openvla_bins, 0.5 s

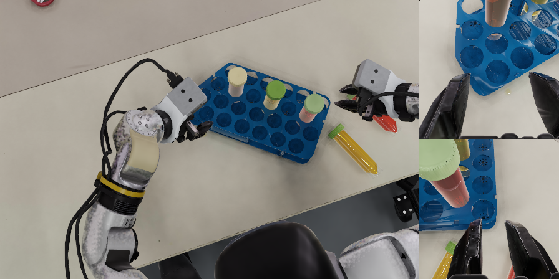R 246 -78 924, -68 -8 73, 36 -90 24, 22. L -21 -49 917, 55 -23 80, 62 76 -20, 55. Camera 963, 0 -24 -97

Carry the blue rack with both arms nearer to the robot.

125 127 132 128 129 128 65 131 126 132 128 128 128 171
